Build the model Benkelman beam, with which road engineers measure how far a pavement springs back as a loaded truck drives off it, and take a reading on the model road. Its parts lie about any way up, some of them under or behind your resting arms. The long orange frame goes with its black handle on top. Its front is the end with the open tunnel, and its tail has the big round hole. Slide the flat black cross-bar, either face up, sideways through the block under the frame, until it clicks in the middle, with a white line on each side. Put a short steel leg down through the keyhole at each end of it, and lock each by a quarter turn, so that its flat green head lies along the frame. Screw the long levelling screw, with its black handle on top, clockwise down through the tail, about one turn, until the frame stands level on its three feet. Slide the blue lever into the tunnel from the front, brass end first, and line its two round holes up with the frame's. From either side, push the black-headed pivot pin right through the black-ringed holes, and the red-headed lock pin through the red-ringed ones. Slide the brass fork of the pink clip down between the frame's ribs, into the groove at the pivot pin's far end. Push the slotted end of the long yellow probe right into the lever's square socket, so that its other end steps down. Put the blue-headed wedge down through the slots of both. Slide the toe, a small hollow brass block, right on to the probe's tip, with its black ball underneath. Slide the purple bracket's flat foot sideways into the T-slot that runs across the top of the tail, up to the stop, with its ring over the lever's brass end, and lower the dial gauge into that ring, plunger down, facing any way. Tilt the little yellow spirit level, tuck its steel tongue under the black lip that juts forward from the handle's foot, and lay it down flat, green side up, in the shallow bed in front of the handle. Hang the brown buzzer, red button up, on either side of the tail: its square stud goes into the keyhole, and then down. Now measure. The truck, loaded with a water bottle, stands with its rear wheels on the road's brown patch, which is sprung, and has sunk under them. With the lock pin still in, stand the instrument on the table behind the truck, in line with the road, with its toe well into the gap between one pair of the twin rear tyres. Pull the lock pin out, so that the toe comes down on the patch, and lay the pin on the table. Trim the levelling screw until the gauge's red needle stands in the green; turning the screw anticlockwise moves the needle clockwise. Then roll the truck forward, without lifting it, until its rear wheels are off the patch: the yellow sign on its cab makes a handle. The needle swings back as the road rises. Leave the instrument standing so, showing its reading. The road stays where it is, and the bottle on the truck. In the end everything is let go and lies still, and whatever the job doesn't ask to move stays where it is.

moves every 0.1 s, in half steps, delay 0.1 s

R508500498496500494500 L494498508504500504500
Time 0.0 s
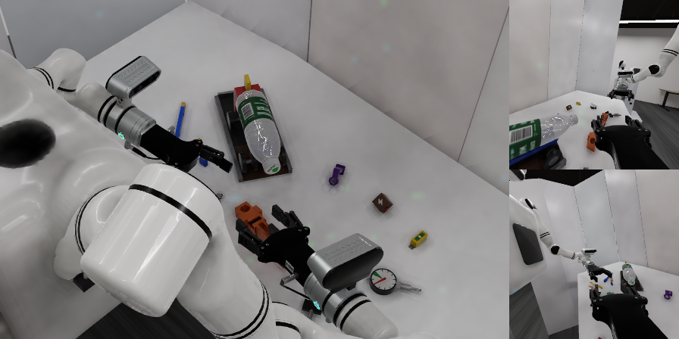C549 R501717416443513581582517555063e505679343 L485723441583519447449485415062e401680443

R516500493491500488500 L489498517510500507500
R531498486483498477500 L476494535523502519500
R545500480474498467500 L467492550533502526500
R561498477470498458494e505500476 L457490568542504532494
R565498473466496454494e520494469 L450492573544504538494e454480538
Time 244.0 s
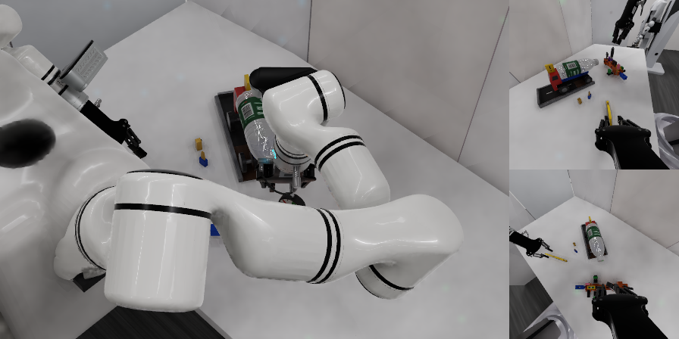C549 R511720433495593536599500512028e536648355 L447746470567571477467501406023e361655459

R490510503476414465500
R484510503474412471500e472470582
R484510501473412473500e462478580
R480512499471410475500
R482512501471412475500
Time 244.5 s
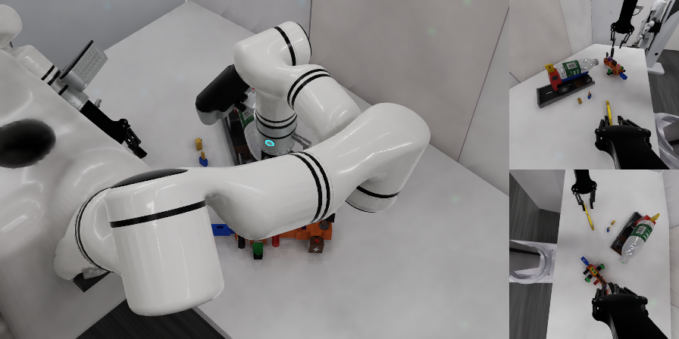C549 R508723433504599513554487583028e531639375 L447746470567571477467501406023e361655459

R484514501473416475500
R488528501481440483495
R496540500487464489495
R504538502494484494500
R500530504
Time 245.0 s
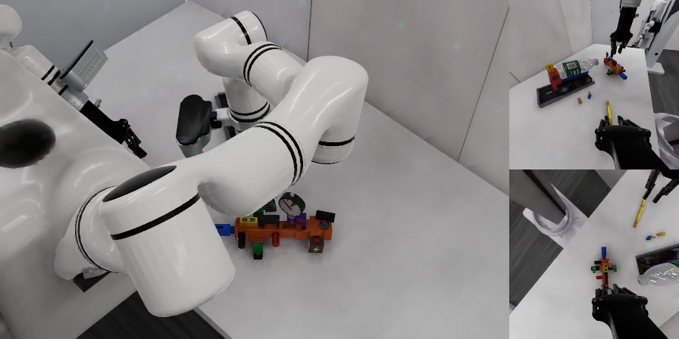C549 R507730432517599500501500600024e520637388 L447746470567571477467501406023e361655459

R502516502
R500506498
hold
hold
hold
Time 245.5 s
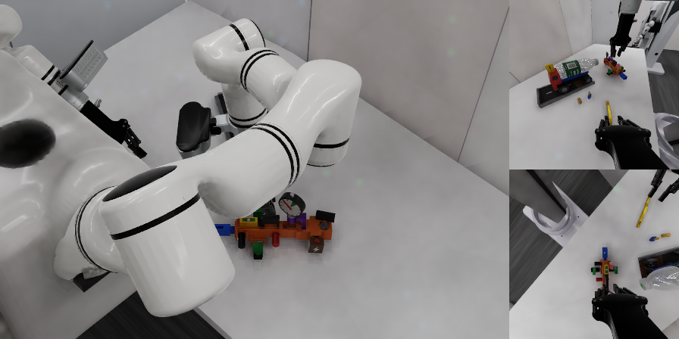C549 R507732432517599499500501600024e519638388 L447746470567571477467501406023e361655459

hold
R502510502 L506506498
R504520502 L512512495
R506534498500500498495 L524522493500500500496
R506542498500498498495 L532528492
R502540498 L532524490
R502532500 L526520493
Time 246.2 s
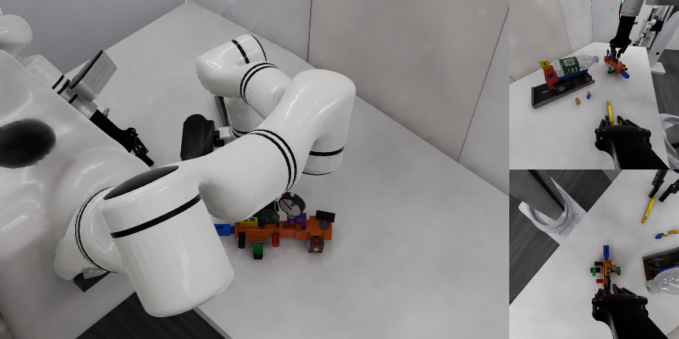C549 R508739433518598500500500600020e517642388 L451751468567571477467500406020e364658459

R500522500 L516512497
R500514500 L512506497
R500508500500500502495 L508504500502500500495
R500504500500500500495 L506504500500500500495
R500502500500500500491 L504500500500502498491
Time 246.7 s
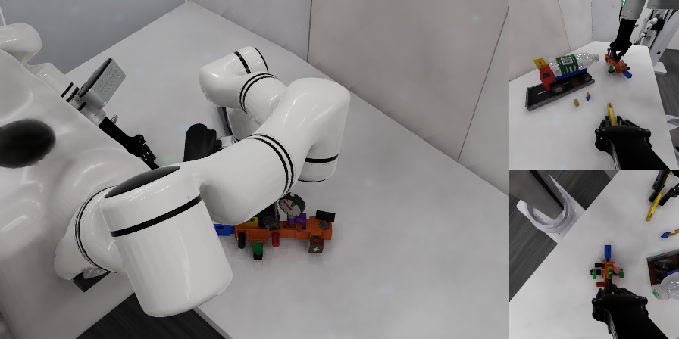C549 R509743433518598500499500600017e516644388 L454753467567571477467500405017e367661459

R500504500500500500494 L504500500500502498494
R500502500500500500487 L504498502500500500487
R500502500500500500491 L506498502502500500490
R500500500500500500493 L502498502502500500493
R500500500500500500493 L500500500500500500493
